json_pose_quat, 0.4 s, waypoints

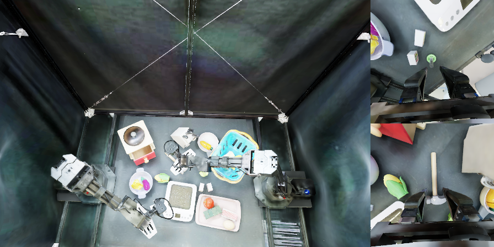R 117 32 39, 23 26 -94, 74 -67 0, 40. L -181 187 71, 1 2 -100, -77 -64 -2, 34. Camera -213 14 1235, 43 -1 -90, 2 -100 2
{"right": {"position": [0.117, 0.032, 0.039], "rotation": [0.071, -0.900, -0.398, -0.160], "gripper": 0.040}, "left": {"position": [-0.181, 0.187, 0.071], "rotation": [0.012, -0.904, 0.427, 0.001], "gripper": 0.034}}

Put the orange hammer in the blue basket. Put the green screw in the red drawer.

{"right": {"position": [0.117, 0.032, 0.025], "rotation": [0.071, -0.899, -0.402, -0.157]}, "left": {"position": [-0.178, 0.187, 0.059], "rotation": [0.015, -0.906, 0.423, 0.002]}}
